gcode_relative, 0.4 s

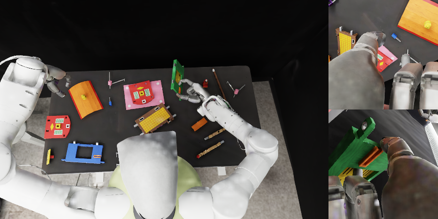R 541 -130 143, 14 95 -27, -98 17 11, 48, tips -45 -64 203, -43 -122 201, -20 -74 103, 1 -77 96, 20 -84 87. L 477 389 320, -28 4 -96, 96 1 -28, 41, tips -47 69 201, -46 119 201, -20 74 102, 0 76 96, 18 82 86. Camera 58 -20 1217, 33 -2 -94, -3 -100 1

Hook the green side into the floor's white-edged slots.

T1 G91 G1 X-0.9 Y11.3 Z20.3 A5.0 B1.3 C1.2 S0.6
T2 G91 G1 X0.2 Y-0.4 Z0.4 A0.0 B0.0 C0.0 S39.9
